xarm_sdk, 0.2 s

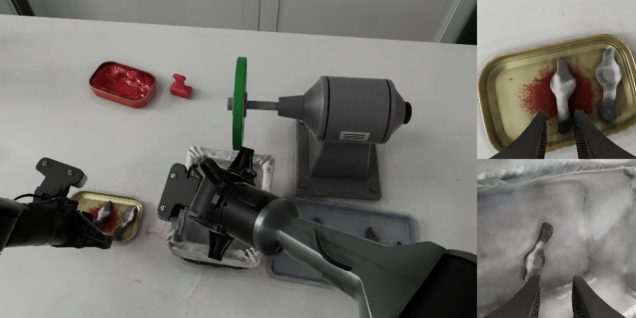R 318 2 78, 43 -1 -90, 88 -20 43, 23. L 280 242 27, 41 -19 -89, -28 -96 8, 21. Camera 1 -38 724, 53 6 -85, 10 -99 0
right.set_servo_cartesian([318.0, 2.3, 78.1, 154.7, -4.3, 79.1])
right.set_gripper_position(199)
left.set_servo_cartesian([279.5, 242.3, 27.4, 175.0, -26.8, -13.9])
left.set_gripper_position(182)

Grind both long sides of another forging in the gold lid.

right.set_servo_cartesian([318.0, 2.2, 78.0, 154.7, -4.4, 79.1])
right.set_gripper_position(203)
left.set_servo_cartesian([278.6, 239.4, 26.3, 174.7, -26.6, -14.4])
left.set_gripper_position(184)
